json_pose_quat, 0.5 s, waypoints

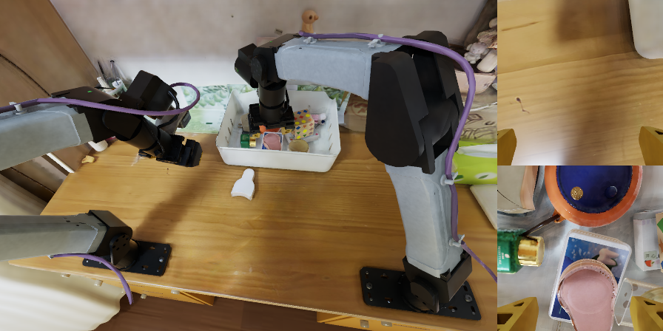R 345 2 81, 19 4 -98, 23 -97 0, 59. L 229 222 105, 40 -6 -92, -15 -99 0, 80. Camera -103 -35 543, 57 14 -81, 13 -99 -8
{"right": {"position": [0.345, 0.002, 0.081], "rotation": [0.010, -0.988, -0.115, -0.099], "gripper": 0.059}, "left": {"position": [0.229, 0.222, 0.105], "rotation": [0.016, 0.976, -0.075, 0.205], "gripper": 0.080}}

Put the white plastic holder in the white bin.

{"right": {"position": [0.311, -0.078, 0.140], "rotation": [0.008, -0.989, -0.117, -0.094], "gripper": 0.060}, "left": {"position": [0.210, 0.175, 0.104], "rotation": [0.016, 0.976, -0.078, 0.204], "gripper": 0.081}}
